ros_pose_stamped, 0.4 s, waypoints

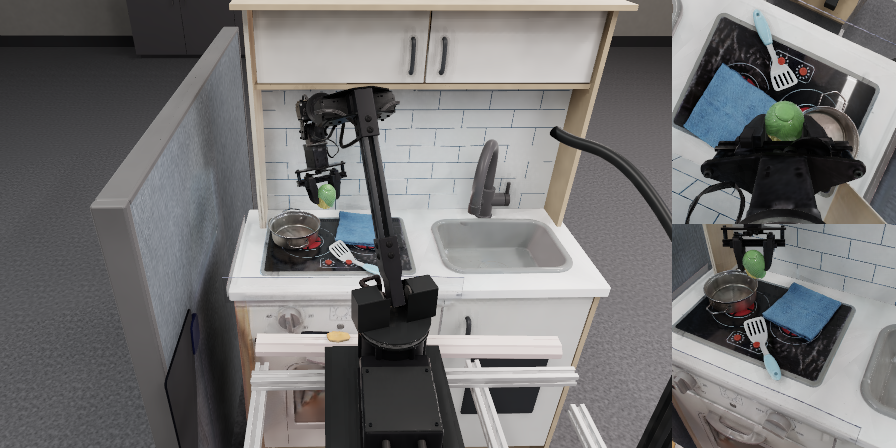R 344 98 99, -32 -15 -94, -44 90 1, 35. Camera -529 77 576, 85 0 -53, 0 -100 1
pose: {position: {x: 0.3444, y: 0.0981, z: 0.0992}, orientation: {x: 0.225, y: -0.958, z: 0.037, w: 0.174}}
gripper: {position: 0.0345}

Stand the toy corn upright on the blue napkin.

pose: {position: {x: 0.3509, y: 0.0660, z: 0.0863}, orientation: {x: 0.413, y: -0.866, z: 0.124, w: 0.255}}
gripper: {position: 0.0000}
